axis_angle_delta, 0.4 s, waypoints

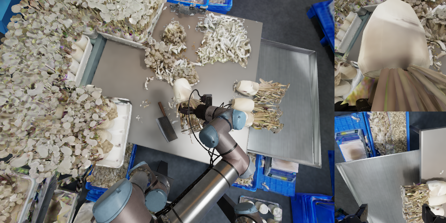R 370 -358 428, 49 -1 -87, 0 100 -1, 87. L 514 350 263, 6 67 -74, 50 -66 -56, 68. Camera 334 371 1026, 16 8 -98, 38 -92 -1

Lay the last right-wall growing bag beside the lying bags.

left position: 6.7 -19.2 -5.0; rotation: -0.37 -0.71 0.60 35.7; gripper: 2.8
